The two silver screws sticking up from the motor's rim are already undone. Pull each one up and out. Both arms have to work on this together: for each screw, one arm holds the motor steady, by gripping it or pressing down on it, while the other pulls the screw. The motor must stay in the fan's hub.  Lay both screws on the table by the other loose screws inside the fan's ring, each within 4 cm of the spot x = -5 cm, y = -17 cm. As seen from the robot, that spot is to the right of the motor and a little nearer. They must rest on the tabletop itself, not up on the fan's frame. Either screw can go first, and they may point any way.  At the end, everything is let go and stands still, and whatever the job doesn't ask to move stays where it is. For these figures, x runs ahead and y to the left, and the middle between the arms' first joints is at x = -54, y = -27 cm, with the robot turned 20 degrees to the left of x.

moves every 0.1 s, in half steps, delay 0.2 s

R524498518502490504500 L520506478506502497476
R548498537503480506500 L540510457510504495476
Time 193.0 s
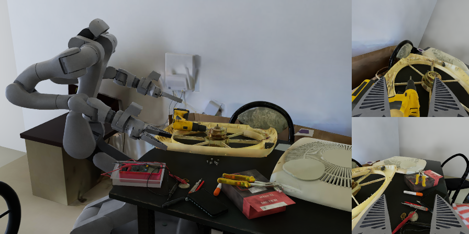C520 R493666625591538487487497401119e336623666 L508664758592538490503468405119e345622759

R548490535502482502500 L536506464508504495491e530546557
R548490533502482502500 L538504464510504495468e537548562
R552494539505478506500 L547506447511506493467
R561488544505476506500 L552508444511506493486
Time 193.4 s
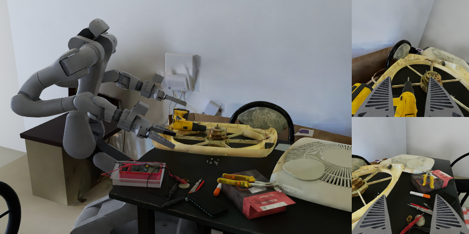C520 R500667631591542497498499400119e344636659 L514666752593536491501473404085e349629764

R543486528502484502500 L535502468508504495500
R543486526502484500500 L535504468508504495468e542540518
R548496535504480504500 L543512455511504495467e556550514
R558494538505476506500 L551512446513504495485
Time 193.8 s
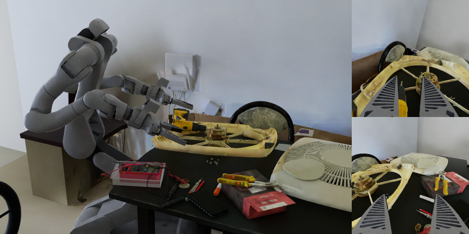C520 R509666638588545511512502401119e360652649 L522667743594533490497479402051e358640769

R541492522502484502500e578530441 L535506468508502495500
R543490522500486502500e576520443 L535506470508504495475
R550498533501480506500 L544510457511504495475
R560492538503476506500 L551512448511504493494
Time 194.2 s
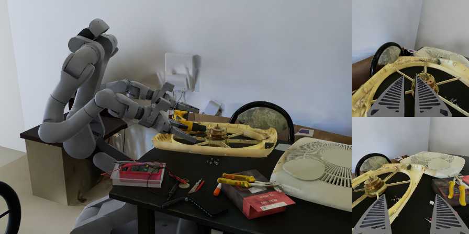C520 R517665645584547525525506403119e378660638 L530670734594531490494486401016e369648770

R541492524502486502500 L535508468508504495500
R543492524500486504493 L531510474508502495500
R550498539501480508493e596488441 L535522466510502495500
R562492537499478506500e605476428 L540526459510504495500
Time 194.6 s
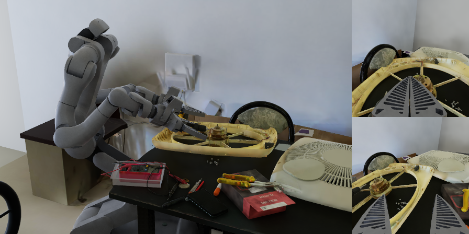C520 R527665651579550536537509408117e396662628 L538673726595529489491493401000e378655769

R544494515496488502500 L527514475508504495500
R544492517496490504492 L519510486
R552496537497484508492 L515514488
R567492525493484507500 L517518486
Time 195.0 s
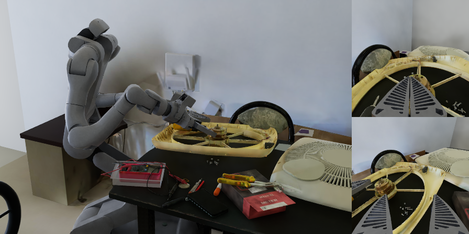C520 R536665660571553546548511413109e413659618 L543677720596527489489499401000e385658768

R548488513494490503500 L511510491
R543486522494492503492 L506502495
R547496541491488509492e585446471
R562488536489488507500e602434473
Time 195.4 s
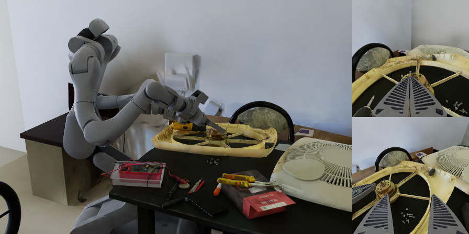C520 R545664666563558551556511418101e429652611 L546680718596527489488499401000e388660767

R553480508490494501500
R545478521490496501492
R541492546487492507492
R553486547485492508500
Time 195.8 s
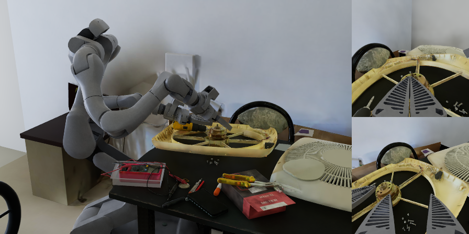C520 R554665674556565552562509422093e445642608 L546680717596527489489499401000e388660767

R545476523490496501500
R534476535488496501492
R522498556483494508492e575426524
R535484561481494506500
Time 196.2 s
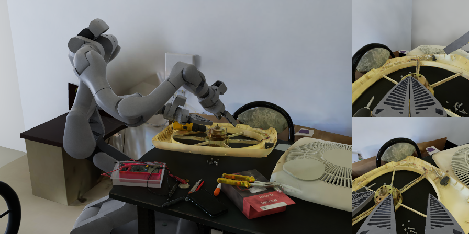C520 R560665684549572549566506425084e459631610 L546680717596527489489499401000e388660767

R538472536488496501500
R515480547488494503492
R502498560483494508492e554430549
R506490570481494506500
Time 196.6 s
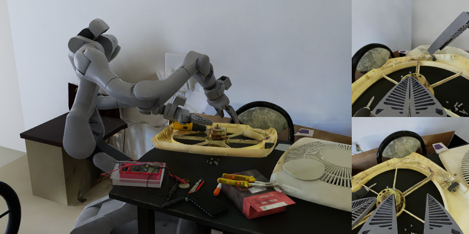C520 R564666694543580542569502427075e472619618 L546680717596527489489499401000e388660767

R517478546488496501500
R500494552487494505493e530446557
R492510559481494508493e530436577
R498496575481494506500
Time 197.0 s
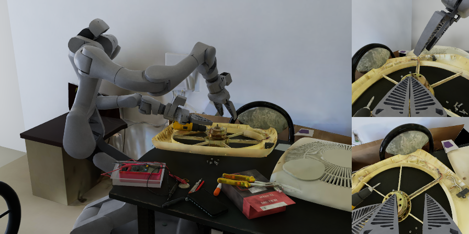C520 R563667705536587534571498430067e480608629 L546680717596527489489499401000e388660767

R502490554490496503500
R495508545490494503500
R494528535489494505500e504464556
R490524541490494505500e500462556
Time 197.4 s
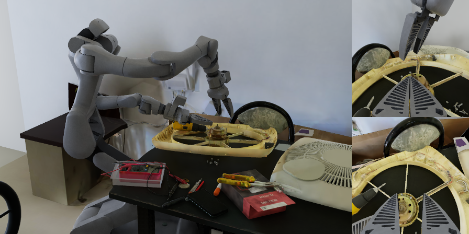C520 R562669716531592525574494433062e485598645 L546680717596527489489499401000e388660767

R506504536494498501500
R501506530496498500500
R500512520
R501514510e500488504
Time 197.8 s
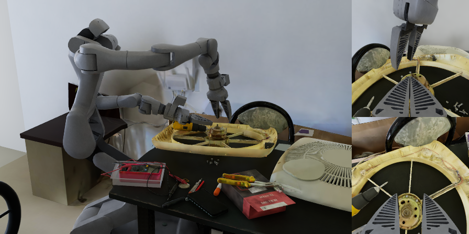C520 R561675722526594520576492435062e485593655 L546680717596527489489499401000e388660767

R500516504e502486496
R509500507
R505504506
R502510504
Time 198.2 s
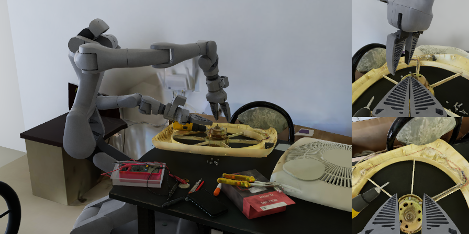C520 R560678724526595519576492436062e484592657 L546680717596527489489499401000e388660767

R500514502
R498514502e502488498
R498508502e502486498
R509488507
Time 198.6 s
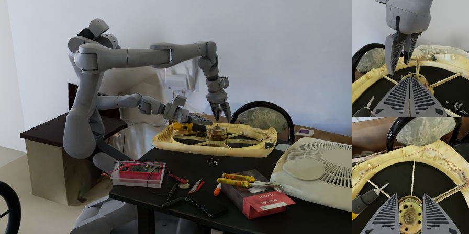C520 R560680725526595519576492436062e484592657 L546680717596527489489499401000e388660767

R504494504
R502496504
R502496504
hold
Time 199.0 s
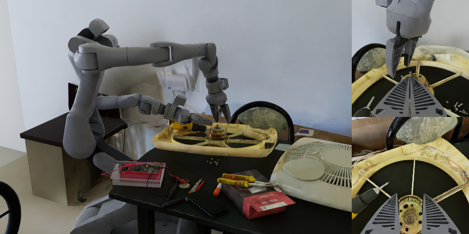C520 R560680725526595519576492436062e484591656 L546680717596527489489499401000e388660767

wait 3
L500504500
L500512502
L500518502
L500516502
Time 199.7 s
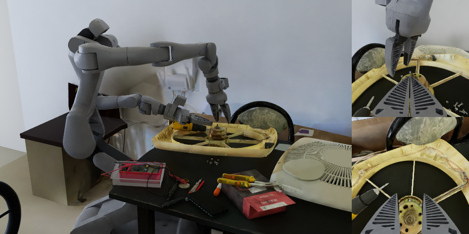C520 R561680725527594519576491436062e484591656 L546681717596526489489499401000e388660767

L498510500
L498506500
L500508500
L500512502
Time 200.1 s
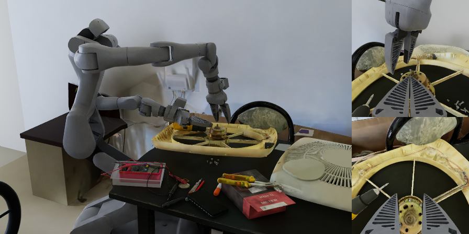C520 R561680725527594519576492436062e484591656 L546683717596526489489499401000e388660767

L500510502
L498508502
L498508500
L498508500
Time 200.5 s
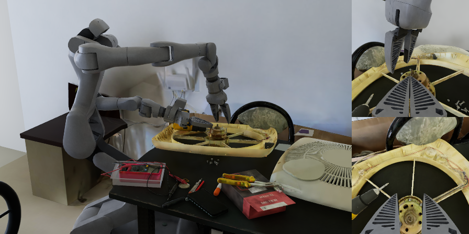C520 R561680725527594519576492436062e484591656 L546683718596526489489499401000e388660767

L498510500
L498510500
L498510500
L498510500
R500506500500500500460 L498510500
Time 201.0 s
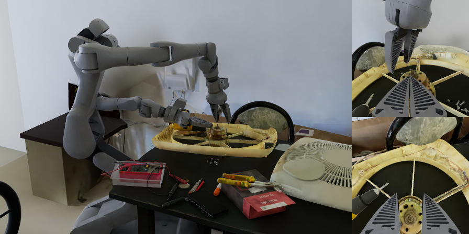C520 R561680725527594519576492436062e484591656 L546683718596525489489499401000e388660767

R500510500500500500460 L498510500
R500514500498500500477 L498510500
R500516498 L498510500
R497518494 L498510500
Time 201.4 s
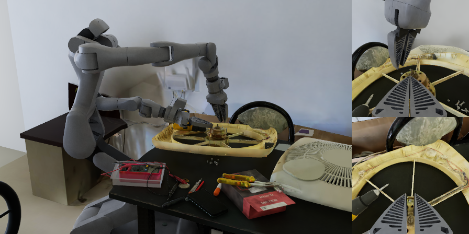C520 R561680726527594520576492436017e484591656 L546683718596525489489499401000e388660767

R499520492e501496492 L496510500
R499520492e501494492 L496512500
R504504500 L498512500
R502508496 L498512500
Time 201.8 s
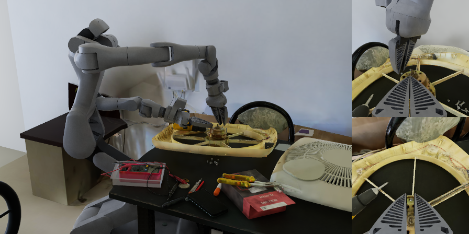C520 R560684725526595519576492436018e484591657 L546683718596525489489499401000e388660767

R499514494 L496512500
R497518494 L496512500
R497520492 L496512500
R497522490 L496512500
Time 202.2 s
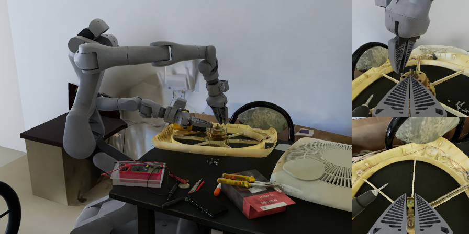C520 R561684726527594520576492436018e484591657 L546683718596525489489499401000e388660767

R499516490 L496512500
R499512492498500500483 L496512500
R499510494498500500483 L496512500
R497510494e502494496 L496512500
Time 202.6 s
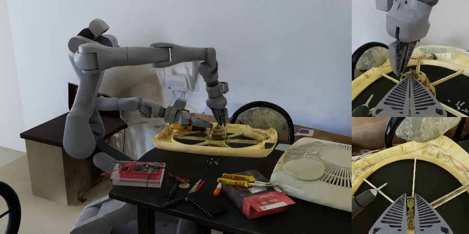C520 R561686725527594520576492436010e484592656 L546683718596525489489499401000e388660767

R497508494e502494496 L496512500
R500500500500500500500 L496512500
R500500500 L496514500
L496514500
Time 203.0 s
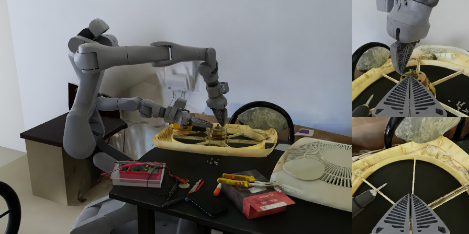C520 R561686725527594520576492436001e484591656 L547683718596525489489499401000e388660767

L496512498
R500502496 L496512498
R500502496 L496512498
R500502496500500500517 L496512498
R500502496500500500517 L496512498
R500502498498500500511 L496512498
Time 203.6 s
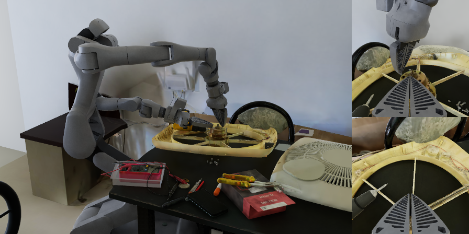C520 R561686726527594520576492436003e484591656 L547683718596525489489499401000e388660767

L496512498
L496512498
R499502494 L496510498
R500502496 L496510498
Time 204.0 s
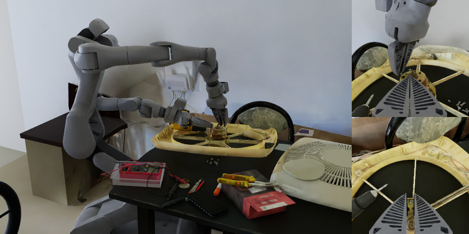C520 R561686726527594520576492436016e484591657 L547683718596525489489499401000e388660767

L496510498
L496510498
L496510498
L496510498
L496512498
L496512498
L496512498
R500502498 L496512498
R500506496 L496512498
R500506498 L496512498
R498506500 L496512498
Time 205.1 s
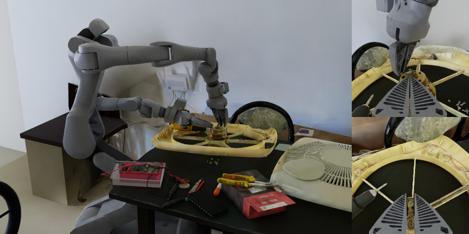C520 R561686725527594519576492436016e484591657 L547683718596525489489499401000e388660767

R498506500 L496512498
R498504502 L496512498
R498502504 L496514500
R498502504 L496514498
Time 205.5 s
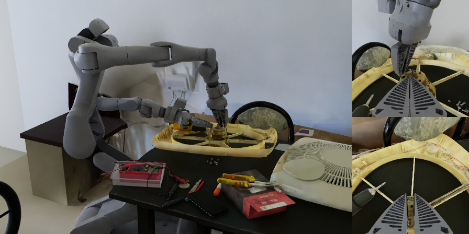C520 R561687724527594519576491436016e484591656 L547683718596525489489499401000e388660767

R500502504 L496514498
R498502504 L496512498
R500502504 L496512498
L496512498
L496512498
L496512498
L496512498
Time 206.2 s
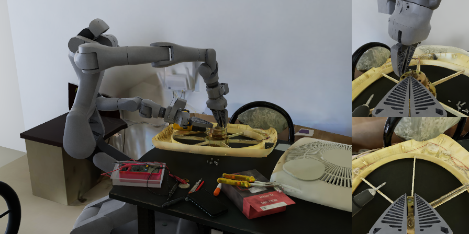C520 R561687725527594519576492436016e484592656 L547683718596525489489499401000e388660767

R498500502 L496510498
L496510498
R498500502500498500484 L496510498
R498500502500498500484 L496512498
L496512498
L496512498
L496510498
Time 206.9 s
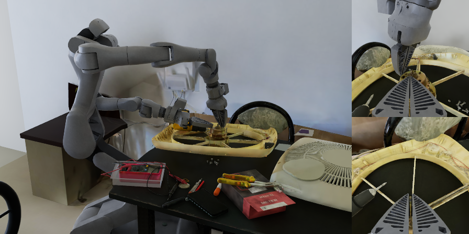C520 R561687725527594520576492436005e484591656 L547683718596525489489499401000e388660767

L496510498
L496512498
L496512498
L496512498
L496512498
L496512498
L496512498
L496514498
R500494502 L496514498
R500490502 L496514498
R500474504 L496514498
R503458506 L496514498
R503434506496500500496 L496512498
R501418506494500503496 L496512498
R490428481492498503496 L496512498
R477450452490498503496 L496512498
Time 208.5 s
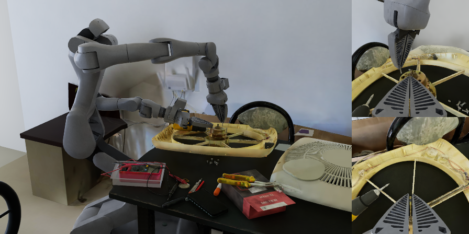C520 R561678726525595519577492436005e484587658 L547683718596525489489499401000e388660767

R474462446492500503496 L496512498
R473478441492500503496 L496512498
R471494433492500503496 L496512498
R469500433492500503496e501460436 L496512498
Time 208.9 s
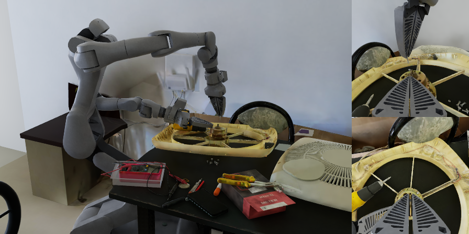C520 R556670719523596514577491437005e485579655 L547683718596525489489499401000e388660767

R469500433492500503496e498452440 L496512498
R479488436492500499496 L496512498
R475494436492500501496 L496512498
R471500435492498503496 L496512498
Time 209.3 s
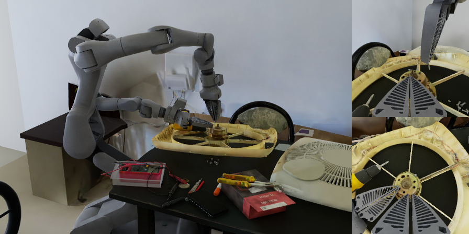C520 R549671706520598509578490438005e485574643 L547683718596525489489499401000e388660767

R466500431492498503496e487462451 L496512498
R466500431492500503496e485456453 L496512498
R474496443494500501496 L496512498
R473504441494500501496 L496512498
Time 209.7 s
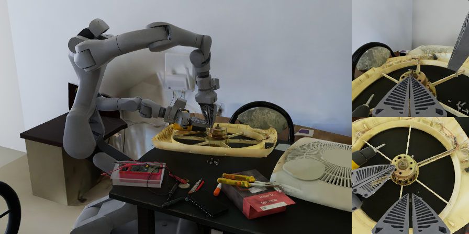C520 R541673692517598503579488439005e483569633 L547683718596525489489499401000e388660767

R471510439494500503496 L496512498
R478526446492500503496 L496512498
R484542449492498503496e495492487 L496512498
R485548455492498503496e495494490 L496512498
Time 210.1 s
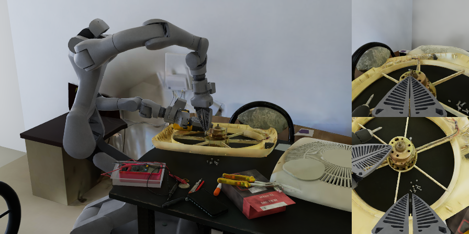C520 R535675681515599499579487440005e481566625 L547683718596525489489499401000e388660767

R498548478494498501496 L496512498
R504560485494498501496 L496512498
R502568486494498503496 L496512498
R503564492 L496512498
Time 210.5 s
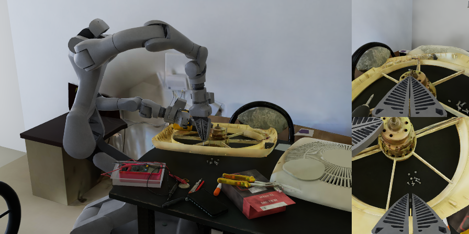C520 R533686673513599494580485441005e481568624 L547683718596525489489499401000e388660767

R504558498 L496512498
R502548498 L496512498
R502538498 L496512498
R502526498 L496512498
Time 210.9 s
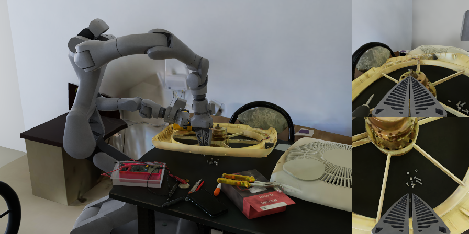C520 R535698671513599492580485442005e483575626 L547683718596525489489499401000e388660767

R502522500 L496512498
R502520500 L496512498
R502518498 L496512498
R502514498 L496512498
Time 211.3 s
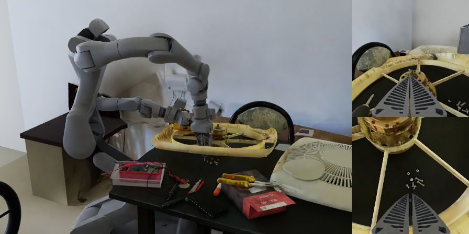C520 R535704671512599492580485442005e483579627 L547683718596525489489499401000e388660767

R502512498 L496512498
R502512498 L496512498
R504512498 L496512498
R504512500 L496512498
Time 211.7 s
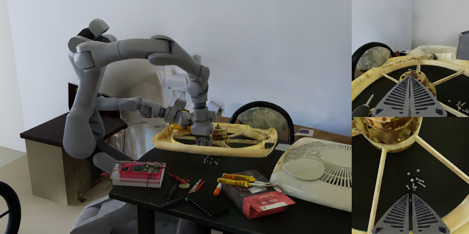C520 R535706671512599492580485442005e484581627 L547683718596525489489499401000e388660767

R502506500 L496510498
L496510498
L496512498
L496512498
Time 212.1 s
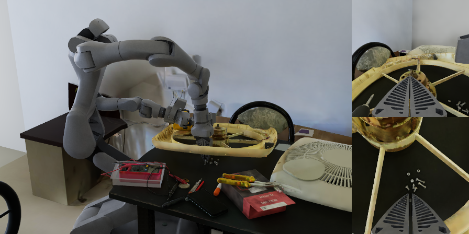C520 R535708671512599492580485442005e484582627 L547683718596525489489499401000e388660767

L496512498
L496510498
L496510498
L496510498
R500500500500500500514 L496510498
R500500500500500500510 L496512498
R500500500500500500508 L496512498
L496512498
L496512498
L496512498
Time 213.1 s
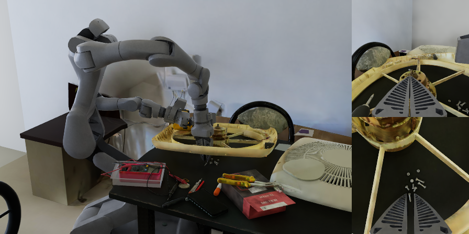C520 R536708671512599492580485442014e484582627 L547683718596525489489499401000e388660767

R496476502 L496512498
R494452503 L496512498
R494420505 L496512498
R493400507 L496512498
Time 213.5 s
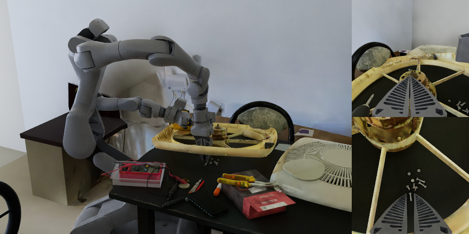C520 R535706671512599492580486442014e483580627 L547683718596525489489499401000e388660767

R500394514503512494500 L496512498
R506396519507524487500 L496512498
R526408535506528481500 L496512498
R542420556508528479500 L496512498
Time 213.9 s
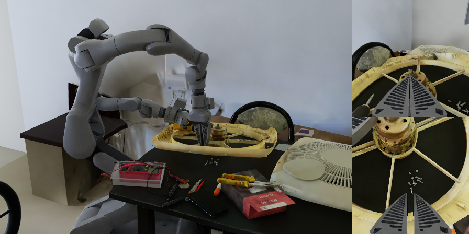C520 R532688673513599493576485437014e482569625 L547683718596525489489499401000e388660767

R547446559508526483500 L496512498
R548468557506524485500 L496512498
R543480548505518487500 L496512498
R542484550505518487505e509512531 L496512498
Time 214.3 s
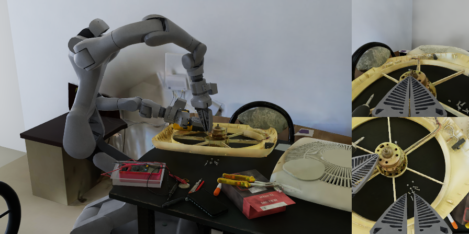C520 R539675684523597495560482422014e481562628 L547683718596525489489499401000e388660767

R542486556505522487505e512518537 L496512498
R534494555507520489500 L496512498
R534494557507518489500 L496512498
R539490560507522489500 L496512498
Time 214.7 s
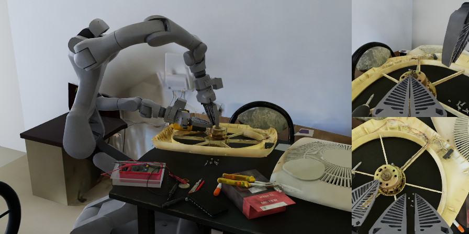C520 R548672694531595494546480413018e482563635 L547683718596525489489499401000e388660767

R534490557507520491500 L496512498
R534494557507518489500 L496512498
R539494560507520489500 L496512498
R532494557505520491500 L496512498
